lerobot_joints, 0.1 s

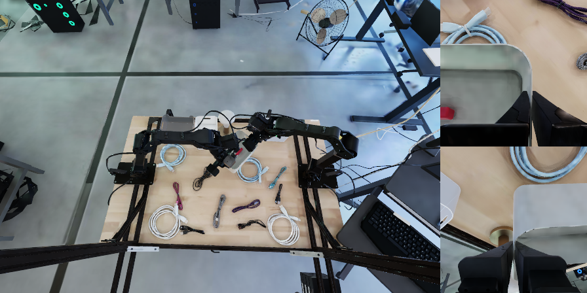R joints -22 87 67 -43 3 17, 156 -125 159, 23 40 -89, -76 64 9, 1. L joints 7 113 100 -53 15 44, 2 -12 163, -22 -40 -89, -76 65 -10, 2. Camera -301 17 1027, 43 1 -90, 2 -100 -1
{"right_j1.pos": -22.1, "right_j2.pos": 87.1, "right_j3.pos": 67.5, "right_j4.pos": -42.8, "right_j5.pos": 3.0, "right_j6.pos": 17.1, "right_grip.pos": 2, "left_j1.pos": 6.8, "left_j2.pos": 112.5, "left_j3.pos": 99.5, "left_j4.pos": -53.2, "left_j5.pos": 15.3, "left_j6.pos": 44.3, "left_grip.pos": 3}

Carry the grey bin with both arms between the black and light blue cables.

{"right_j1.pos": -21.5, "right_j2.pos": 90.8, "right_j3.pos": 71.2, "right_j4.pos": -42.2, "right_j5.pos": -1.0, "right_j6.pos": 9.0, "right_grip.pos": 0, "left_j1.pos": 1.9, "left_j2.pos": 110.7, "left_j3.pos": 96.6, "left_j4.pos": -49.0, "left_j5.pos": 9.9, "left_j6.pos": 30.2, "left_grip.pos": 0}
